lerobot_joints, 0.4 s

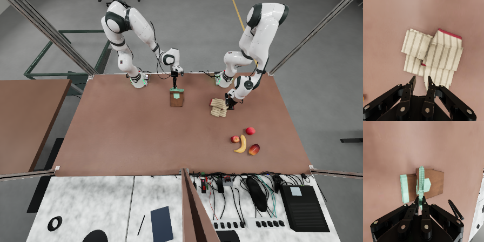R joints 93 5 -9 -142 -44 138 30, 124 -81 105, 47 -4 -88, 88 3 47, 12. L joints -8 -7 1 -161 2 154 84, 371 484 81, -1 0 -100, -100 4 1, 39. Camera 877 -12 1040, -35 1 -94, 1 100 0
{"right_j1.pos": 93.4, "right_j2.pos": 5.1, "right_j3.pos": -9.3, "right_j4.pos": -142.4, "right_j5.pos": -43.6, "right_j6.pos": 137.9, "right_j7.pos": 30.1, "right_grip.pos": 13, "left_j1.pos": -7.6, "left_j2.pos": -7.3, "left_j3.pos": 0.8, "left_j4.pos": -160.6, "left_j5.pos": 1.6, "left_j6.pos": 153.6, "left_j7.pos": 84.2, "left_grip.pos": 43}

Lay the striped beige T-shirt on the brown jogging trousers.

{"right_j1.pos": 94.7, "right_j2.pos": 8.0, "right_j3.pos": -8.9, "right_j4.pos": -142.2, "right_j5.pos": -48.6, "right_j6.pos": 140.6, "right_j7.pos": 37.9, "right_grip.pos": 0, "left_j1.pos": -7.6, "left_j2.pos": -7.3, "left_j3.pos": 0.8, "left_j4.pos": -160.6, "left_j5.pos": 1.6, "left_j6.pos": 153.6, "left_j7.pos": 84.2, "left_grip.pos": 42}
